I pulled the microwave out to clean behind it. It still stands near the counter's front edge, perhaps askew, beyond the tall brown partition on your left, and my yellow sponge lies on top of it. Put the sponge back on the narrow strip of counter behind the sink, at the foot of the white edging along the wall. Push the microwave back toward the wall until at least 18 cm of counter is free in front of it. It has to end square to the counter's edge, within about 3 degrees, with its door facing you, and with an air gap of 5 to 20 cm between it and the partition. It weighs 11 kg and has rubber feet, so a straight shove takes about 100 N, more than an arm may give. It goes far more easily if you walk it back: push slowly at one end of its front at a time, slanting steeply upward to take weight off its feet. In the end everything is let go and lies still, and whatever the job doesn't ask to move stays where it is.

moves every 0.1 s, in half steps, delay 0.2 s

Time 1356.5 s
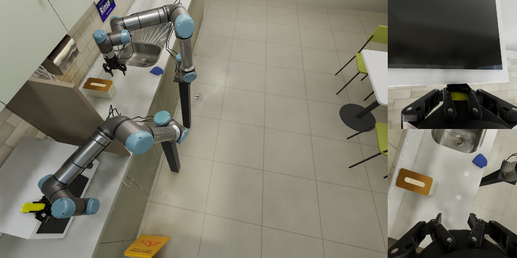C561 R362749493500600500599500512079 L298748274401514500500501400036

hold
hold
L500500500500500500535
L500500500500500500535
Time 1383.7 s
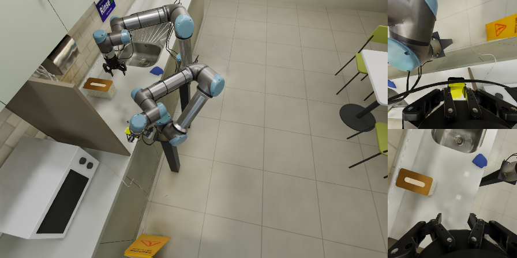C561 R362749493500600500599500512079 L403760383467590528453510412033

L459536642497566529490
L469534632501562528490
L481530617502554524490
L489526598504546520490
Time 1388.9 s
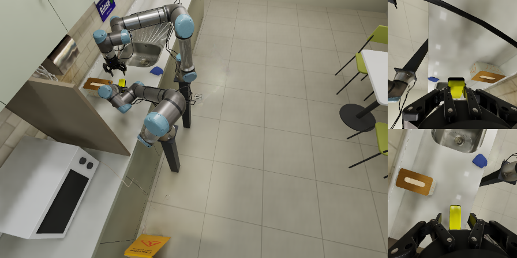C561 R362749493500600500599500512079 L364762476492571570401500488033

L498502513
L498502513
L498500511
L499500508
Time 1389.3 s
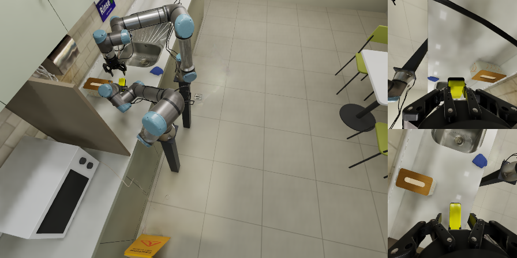C561 R362749493500600500599500512079 L364762478492571570401500488033

L499500508
L499500508
L499500508
L499500506
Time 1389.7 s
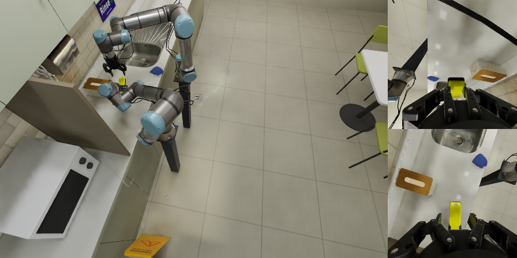C561 R362749493500600500599500512079 L364762479492571570401500488033

L499500506
L499500506
L499500506
L499502506
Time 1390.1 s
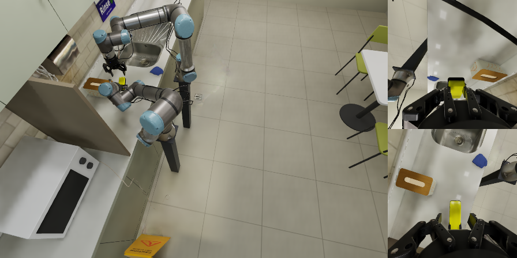C561 R362749493500600500599500512079 L363762480492571570401500488033

L499502508
L499502508
L499500506
hold
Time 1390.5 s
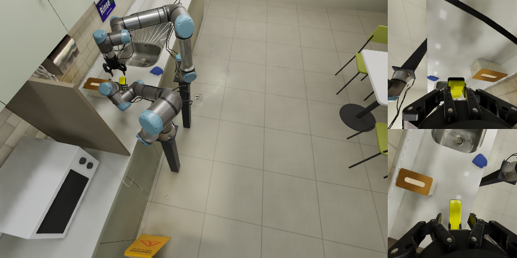C561 R362749493500600500599500512079 L363762481492571570401500488033

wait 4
R500512498
R502522498
R501532496
R501538496
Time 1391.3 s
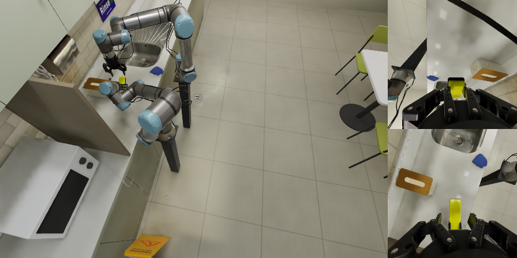C561 R362749493500600500599500512079 L363762482492571570401500488033

R501534496
R501532496
R501530496
R501530496
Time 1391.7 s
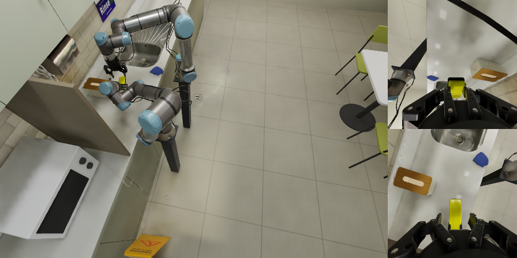C561 R362753493500600500599500512079 L363762482492571570401500488033

R500524498
R500522498
R500522498
R502522498
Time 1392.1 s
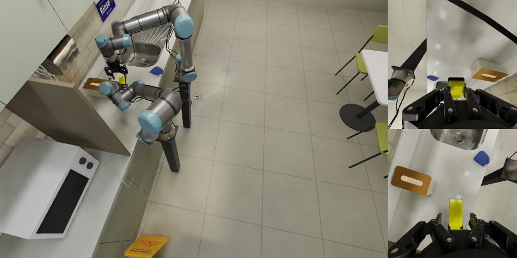C561 R362756492500600500599500512079 L363762482492571570401500488033

R502522498
R502520498
R502518498
R500516498
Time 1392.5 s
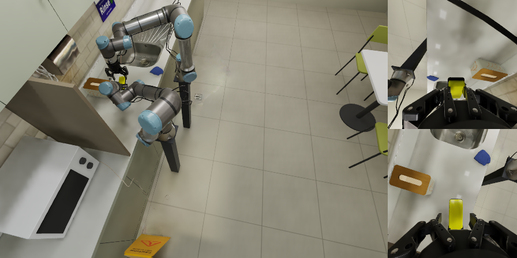C561 R362758492500600500599500512079 L363762482492571570401500488033

R500516498
R500514498
R502514498
R502512498
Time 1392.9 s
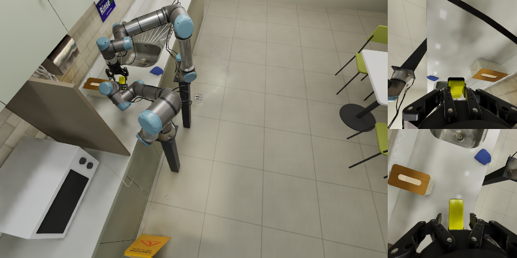C561 R362760492500600500599500512079 L363762482492571570401500488033

R502512498
R500510498
R500510498
R500510498
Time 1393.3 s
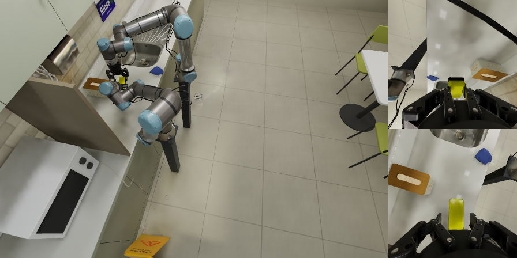C561 R362761492500600500599500512079 L363762482492571570401500488033

R502510498
R502510498
R502512498
R502512498
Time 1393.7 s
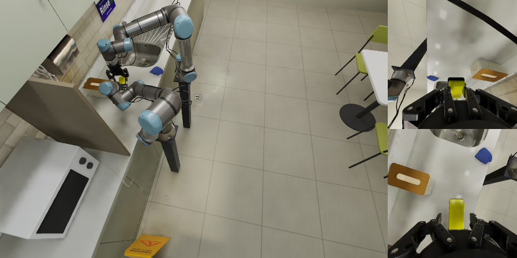C561 R362762492500600500599500512079 L363762482492571570401500488033

R500512498
R500510500
R500508500500500500460
R500506500500500500460
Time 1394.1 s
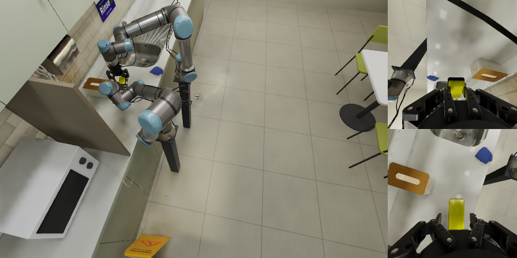C561 R362763492500600500599500512079 L363762482492571570401500488033

R500504500500500500460
hold
R500502500500500500460
R500502500500500500460
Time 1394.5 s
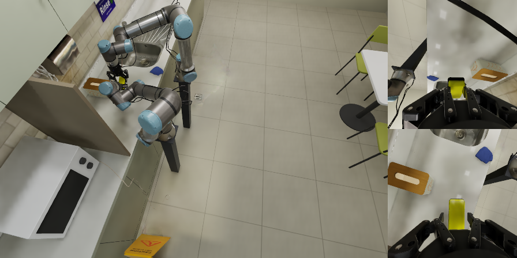C561 R362764492500600500599500512060 L363762482492571570401500488033

R500500500500500500461
R500500500500500500461
R500498500500500500467
R500498500500500500467
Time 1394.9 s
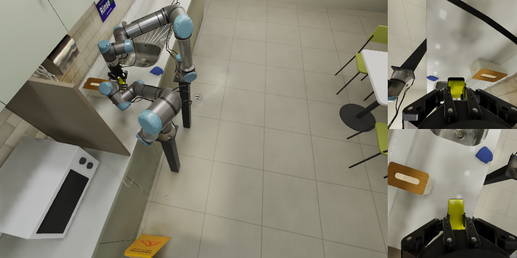C561 R362764492500600500599500512034 L363762482491571570401500488033

R500498500500500500467
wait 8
L500500500500500500538
L500500500500500500538
L500500500500500500538
L500500500500500500538
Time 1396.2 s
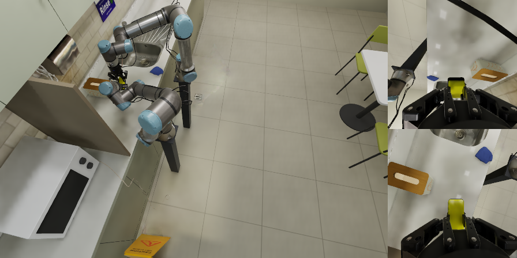C561 R362764492501600500599499512033 L363762482492571570401500488033

L498502498500500500530
L498502498500498500514
hold
hold
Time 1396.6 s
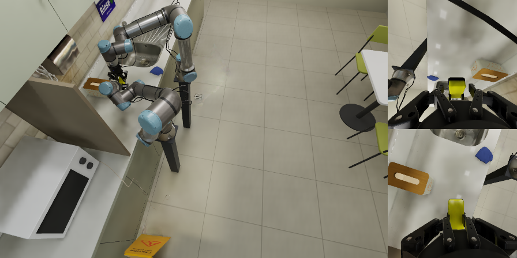C561 R362764492500600500599500512033 L363762482492571570401500488071

hold
hold
hold
hold
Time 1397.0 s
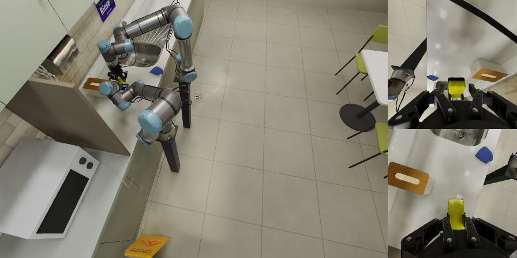C561 R362764492500600500599500512033 L363762482491570570401500488071

hold
R499498506 L501494496
R500494510 L502488491
R499492516 L504486487
R499490518 L503482485
R498486525 L503476481
R498484531 L504472477
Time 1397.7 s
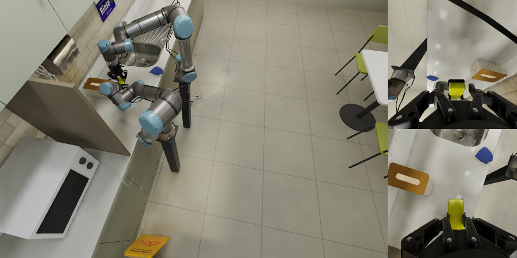C561 R362763492500600500599500512034 L363762481491571570401500487071

R499484527 L502474479
R498488523 L501478484
R499490516 L502482487
R498492513 L501486492
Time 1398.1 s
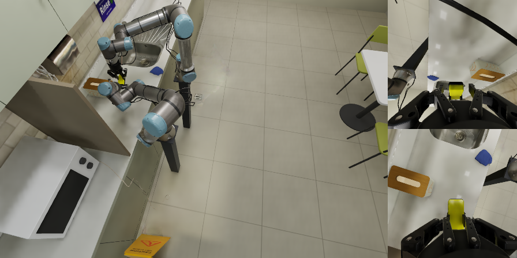C561 R362762495500600500599500512034 L364759478491571570401500487071

R500494510 L501488494
R499494508 L501490496
R499494508 L501490496
R499494508 L501490496
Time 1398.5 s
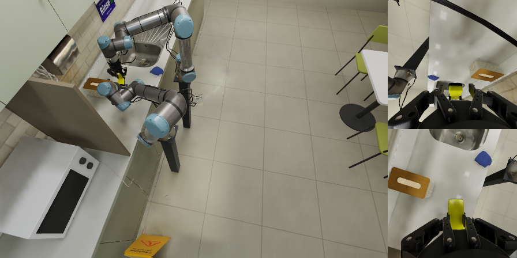C561 R361761497500600500599500512034 L364758477491571570401500487071

R499494508 L501490496
R499494506 L501490496
R499494506 L501490496
R499494506 L501490496
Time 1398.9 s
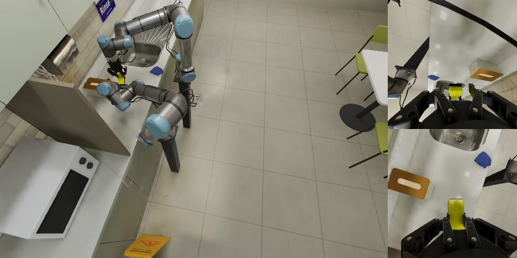C561 R361760498500600500599500512034 L364757476491571570401500487071

R499494504 L499492496
R499496504 L500494498
R498496502 L500494500
L500496500
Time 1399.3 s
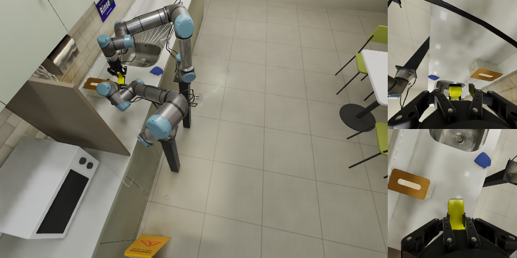C561 R361760499500600500599500512034 L364757475491571570401500487071

L500496502
L500496500
hold
hold
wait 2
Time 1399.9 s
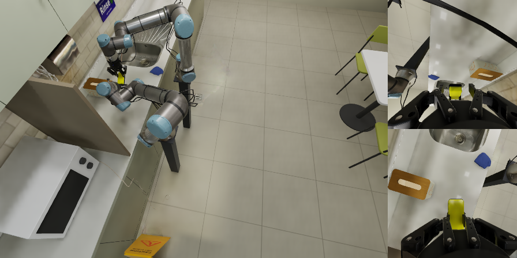C561 R361759499500600500599500512034 L364756475491571570401500488071

hold
R486506515498502500490
R453522553497508505490
R409544612495514507490
R365572683494522513490
R384566664494520511490
R371580719494524513490
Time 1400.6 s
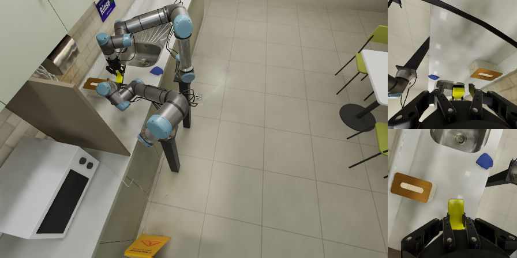C561 R356761505498600499600502509034 L364756475491571570401500488071

R407560670496518511490
R401574724497524515490
R407582767497526517490
R429568724499522514490
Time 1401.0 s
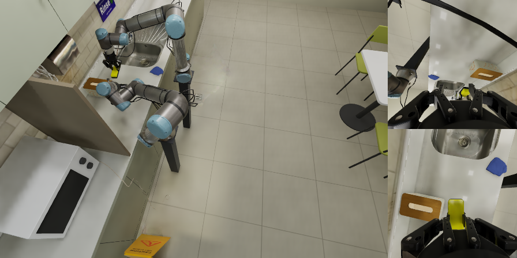C561 R341769528493600497600507500034 L364756475491571570401500488071

R443572744499524514490
R461566731501522514490
R475556696502518512490
R487542641501514508490
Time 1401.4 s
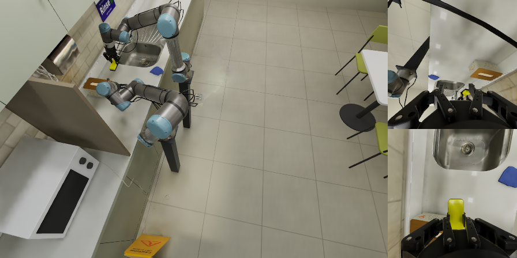C561 R332776553487599497599513491034 L364756475491571570401500488071

R495528586501508504490
R500516545
R500510522
R502508510
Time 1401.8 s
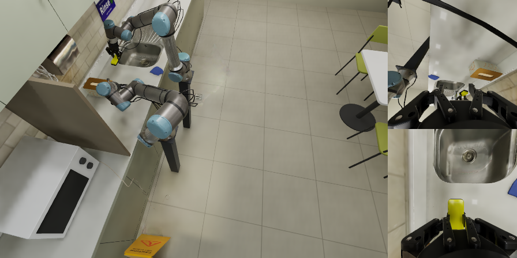C561 R328782575482598499597518484034 L364756475491571570401500488071

R501506504
R500506502
R500504500
hold
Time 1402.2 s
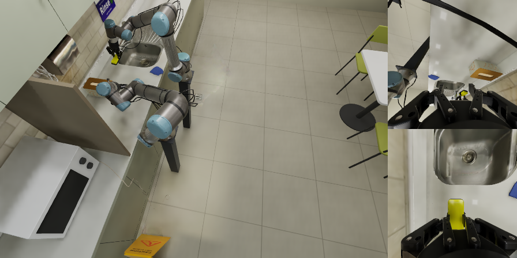C561 R328783577482598499597518483034 L364756475491571570401500488071

hold
R490504512501500504490
R467514551500502510490
R433530610499504518490
R405548680501504528490
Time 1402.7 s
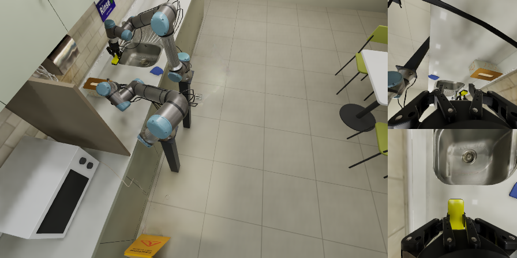C561 R328783578482598499597518483034 L364756475491571570401500488071

R387564748505506538490
R409552712506504533490
R417560747511506537490
R435564768513506538490
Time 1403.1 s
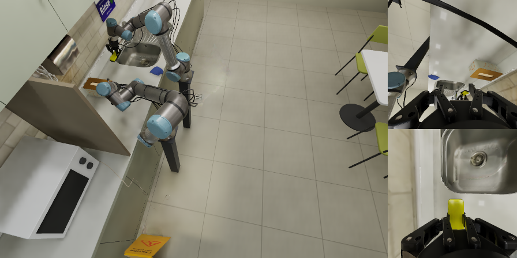C561 R318789596472596499594528482034 L364756475491571570401500488071

R454550716512504530490
R469552727514504530490
R484546710515504526490
R492538678514502522490
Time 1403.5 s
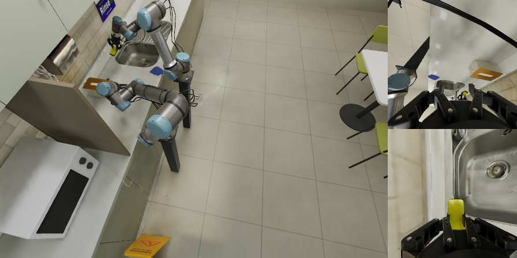C561 R310796622459591503589541481034 L364756475491571570401500488071

R497526629511502516490
R500516579508502511490
R500506543505500505490
R500502520
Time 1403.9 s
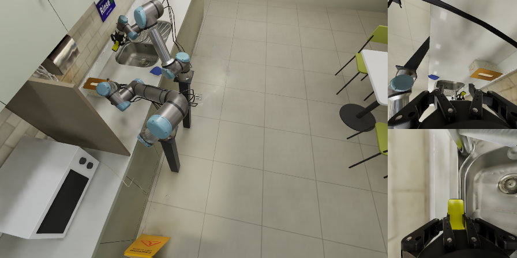C561 R308802646450586509584551483034 L364756475491571570401500488071

R498498511
R499496506
R499496504
hold
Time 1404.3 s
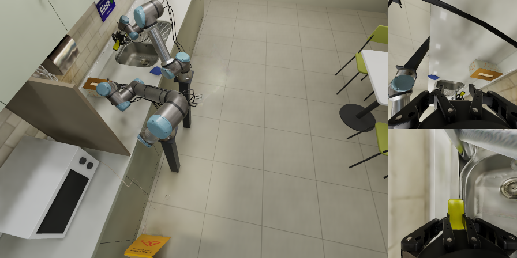C561 R308803650449585510583552483034 L364756475491571570401500488071

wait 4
R494510499
R488518500
R484528501
R480534502
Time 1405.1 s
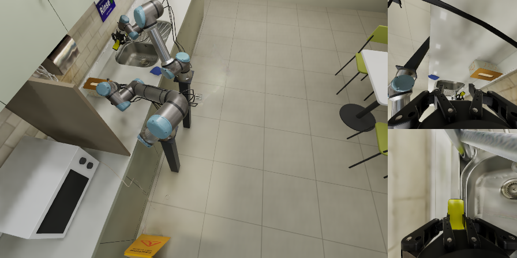C561 R308802651448585510583553484034 L364756475491571570401500488071

R478536504
R476538504
R482530503
R482528503
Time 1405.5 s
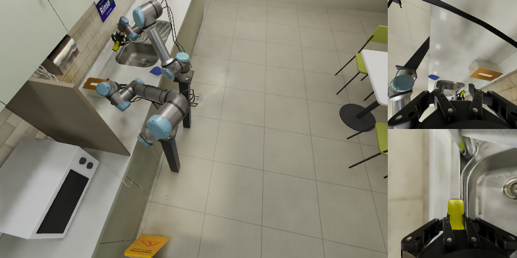C561 R306806651448585510583553483034 L364756475491571570401500488071

R484526503
R484524503
R484524503
R486524503
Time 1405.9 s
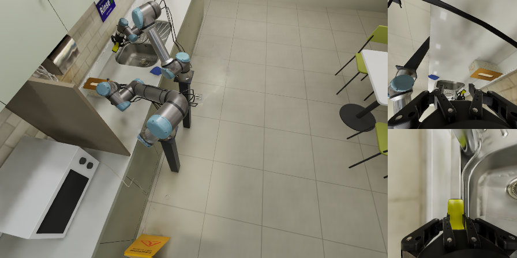C561 R304809651448585510583553483034 L364756475491571570401500488071

R486522503
R488522502
R488520502
R490518502
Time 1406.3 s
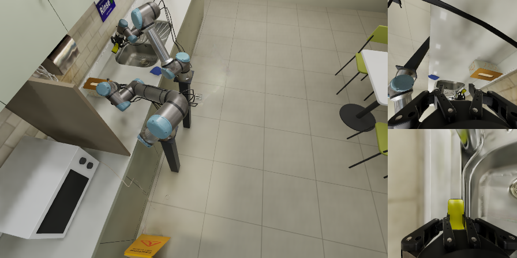C561 R302812652448585510583553483034 L364756475491571570401500488071

R490516502
R492514499
R492514499
R494512499
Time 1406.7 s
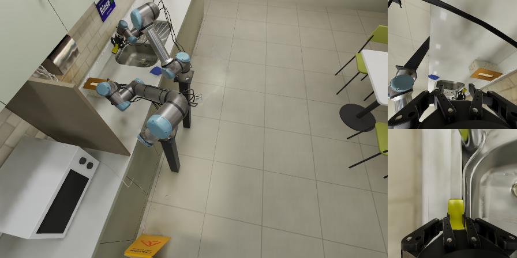C561 R301814652448585510583553483033 L364756475491571570401500488071

R494510501
R494510501
R494510501
R494508501
